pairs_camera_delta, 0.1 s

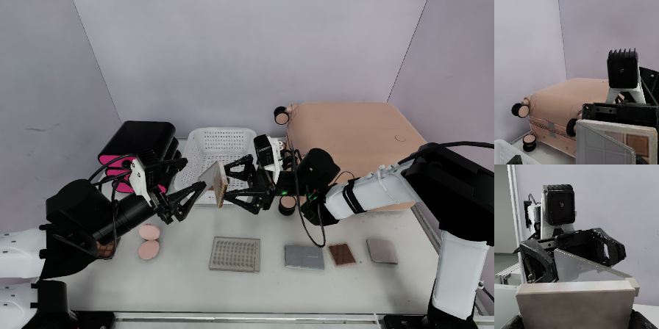R -42 38 520, -95 -4 -32, -22 -64 73, 68. L -111 19 499, 80 -53 28, 59 60 -54, 68. Camera 682, 0 -75 -67

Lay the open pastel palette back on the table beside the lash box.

R: position x=-1 y=+1 z=-3 rotation rx=+0.4 ry=-0.7 rz=-0.4 grip=-15 | L: position x=-15 y=+9 z=+26 rotation rx=-3.0 ry=-1.0 rz=+4.6 grip=-14
